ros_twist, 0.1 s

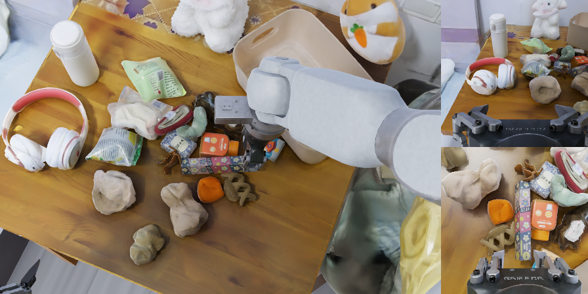R 522 -47 97, -1 12 -99, 100 6 -1, 46. L 302 347 188, 79 -20 -58, -24 -97 0, 102. Camera 148 -17 1156, 35 2 -94, 5 -100 0

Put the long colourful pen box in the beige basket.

right_twist: {linear: {x: 0.002, y: 0.003, z: -0.026}, angular: {x: -0.06, y: -0.04, z: 0.08}}
right_gripper: {position: 0.047}
left_twist: {linear: {x: 0.000, y: 0.000, z: 0.000}, angular: {x: 0.00, y: 0.00, z: 0.00}}
left_gripper: {position: 0.102}
